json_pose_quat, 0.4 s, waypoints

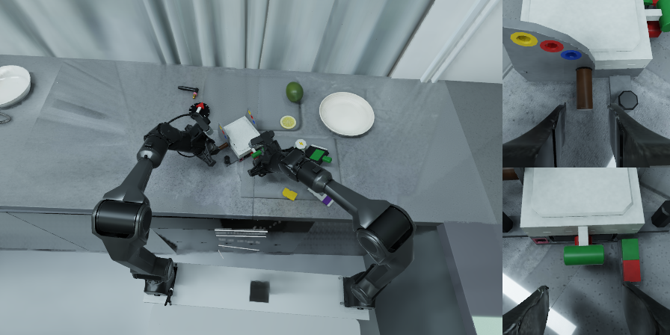R 345 12 55, 47 35 -81, 60 -80 0, 53. L 375 171 70, 38 -50 -78, -80 -60 0, 28. Camera -115 28 873, 47 2 -88, 6 -100 1
{"right": {"position": [0.345, 0.012, 0.055], "rotation": [0.095, -0.903, -0.301, -0.292], "gripper": 0.053}, "left": {"position": [0.375, 0.171, 0.070], "rotation": [0.149, 0.844, -0.420, 0.299], "gripper": 0.028}}

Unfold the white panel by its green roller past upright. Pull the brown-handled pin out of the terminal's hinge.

{"right": {"position": [0.349, 0.014, 0.072], "rotation": [0.105, -0.893, -0.301, -0.318]}, "left": {"position": [0.375, 0.172, 0.070], "rotation": [0.149, 0.844, -0.419, 0.299]}}
